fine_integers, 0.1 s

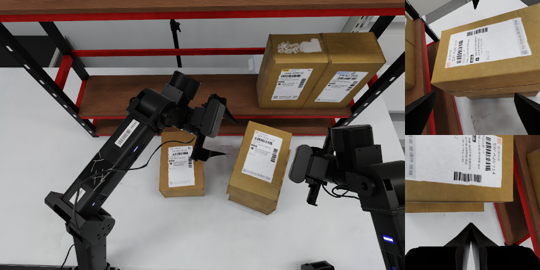R 276 -248 216, 45 19 -87, 87 -31 38, 0. L 342 -60 227, -6 -78 -63, -90 31 -30, 87. Camera 66 -15 795, 45 3 -89, 1 -100 -3
27598,-24767,21552,23337,17629,7358,0,34235,-5967,22742,12834,-20889,9497,8732

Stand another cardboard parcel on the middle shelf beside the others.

27207,-24411,21656,23327,17875,7520,0,33826,-6143,23001,12590,-20756,9525,8776
